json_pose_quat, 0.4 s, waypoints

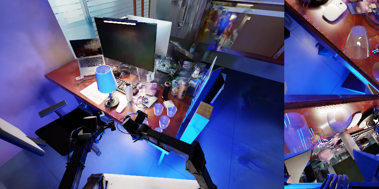R 356 132 139, 75 16 -64, 21 87 45, 87. L 296 305 176, 70 -10 -70, 16 -94 29, 87. Camera -52 56 846, 69 4 -73, 6 -100 0
{"right": {"position": [0.356, 0.132, 0.139], "rotation": [0.388, 0.193, 0.885, 0.172], "gripper": 0.087}, "left": {"position": [0.296, 0.305, 0.176], "rotation": [0.108, 0.914, 0.128, 0.369], "gripper": 0.087}}

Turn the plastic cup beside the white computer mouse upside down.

{"right": {"position": [0.370, 0.185, 0.093], "rotation": [0.385, 0.187, 0.886, 0.180]}, "left": {"position": [0.280, 0.356, 0.195], "rotation": [0.141, 0.863, 0.274, 0.400], "gripper": 0.088}}
